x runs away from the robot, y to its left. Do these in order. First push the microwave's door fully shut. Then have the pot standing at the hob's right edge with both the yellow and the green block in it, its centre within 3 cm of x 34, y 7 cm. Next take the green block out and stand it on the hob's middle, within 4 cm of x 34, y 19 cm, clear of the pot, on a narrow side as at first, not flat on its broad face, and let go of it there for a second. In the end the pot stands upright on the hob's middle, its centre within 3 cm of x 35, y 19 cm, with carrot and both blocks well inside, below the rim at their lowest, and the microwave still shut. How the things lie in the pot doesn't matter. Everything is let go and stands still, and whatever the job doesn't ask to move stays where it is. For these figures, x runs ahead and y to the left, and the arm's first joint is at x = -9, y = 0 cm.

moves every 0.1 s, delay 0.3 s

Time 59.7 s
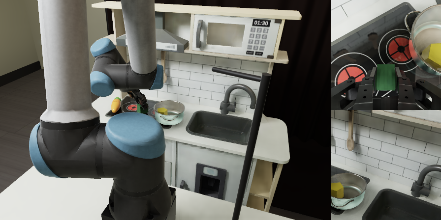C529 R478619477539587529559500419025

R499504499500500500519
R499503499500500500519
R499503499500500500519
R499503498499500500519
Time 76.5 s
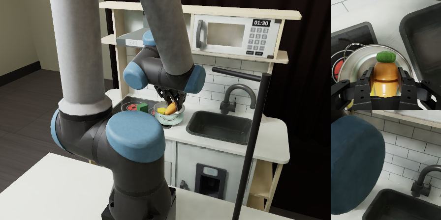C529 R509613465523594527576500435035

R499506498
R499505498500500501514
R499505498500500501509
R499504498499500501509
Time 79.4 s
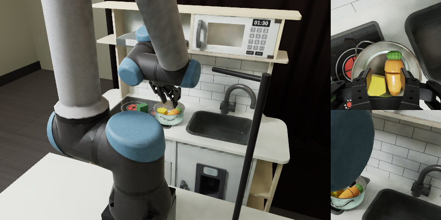C529 R504610466524593527575500433044

R477500507502504498500
R477500508502504498500
R477500508502504498500
R480500507502503498500
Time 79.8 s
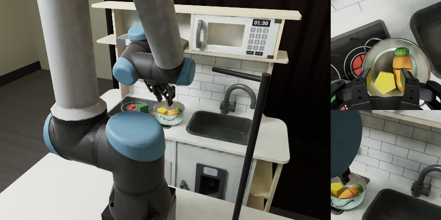C529 R499610468526593527573500431044

R480501506502504498500
R480501506502504498500
R479501506502505498500
R478502507502505498500
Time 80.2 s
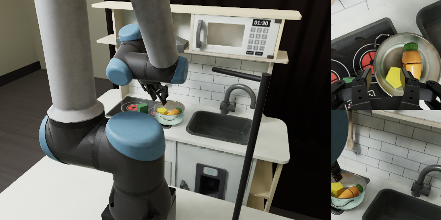C529 R494610469528592528570500429044

R478502507502505498500
R479502506502505498500
R481502506502504498500
R482501505502504498500
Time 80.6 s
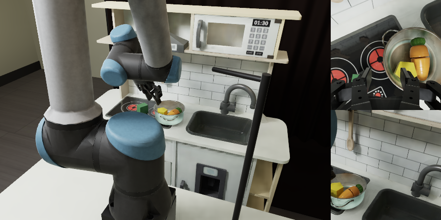C529 R489610471531591528568500426044

R484501505501503498500
R487501504501503498500
R488502503501503498500
R489502503501503499500
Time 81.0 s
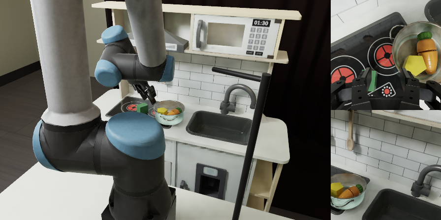C529 R484610472533590529565500424044

R490503502
R491503502501502499500
R492503502
R492503502500502499500
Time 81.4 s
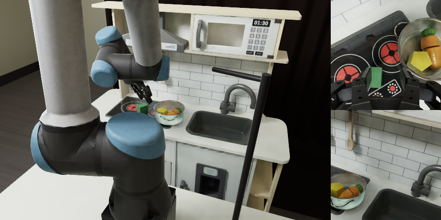C529 R481610473535589529563500423044

R493502502
R493502502
R494502502500502499500
R495502501
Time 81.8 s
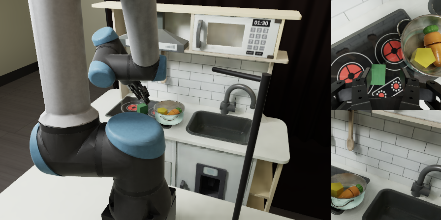C529 R479611474536589529562501421044

R495502501
R496502501
R496502501
R496502501500501499500
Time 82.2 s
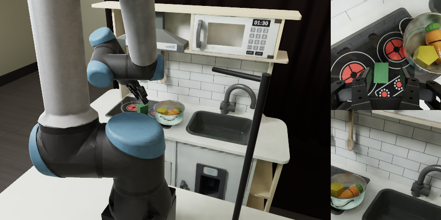C529 R477611474537588529561500421044

R496502501
R496502500
R496502500
R496502500500501499500
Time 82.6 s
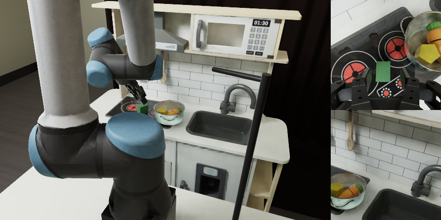C529 R476611475538588529560500420044

R496502500
R497502501
R497502501
R498502500
